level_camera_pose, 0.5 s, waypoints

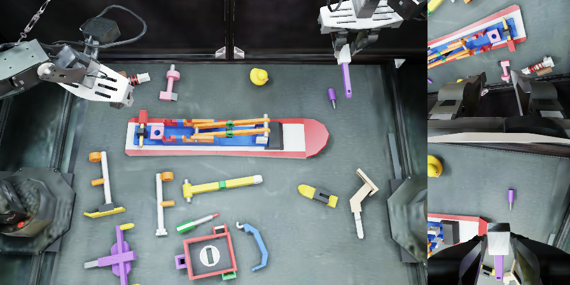R 252 648 442, -2 100 -4, 100 3 7, 23. L -218 641 334, 26 94 21, -91 17 39, 36. Camera 849, -4 94 35, 100 4 0
R563662360498600496600503507023 L446660334526594521409517539036

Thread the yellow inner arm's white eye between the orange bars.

R571650348495600506600504508000 L455668328532593520420514558037
